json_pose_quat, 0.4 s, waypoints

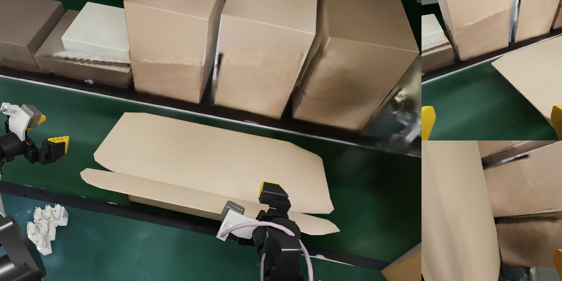R 354 -111 259, 91 24 -35, 39 -18 90, 94. L 442 424 252, 83 -46 -31, -48 -88 0, 94. Camera 1 -2 950, 59 3 -81, 18 -98 9
{"right": {"position": [0.354, -0.111, 0.259], "rotation": [0.282, 0.585, 0.577, 0.496], "gripper": 0.094}, "left": {"position": [0.442, 0.424, 0.252], "rotation": [0.147, 0.784, -0.199, 0.569], "gripper": 0.094}}

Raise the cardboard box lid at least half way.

{"right": {"position": [0.385, -0.121, 0.332], "rotation": [0.312, 0.583, 0.507, 0.553]}}
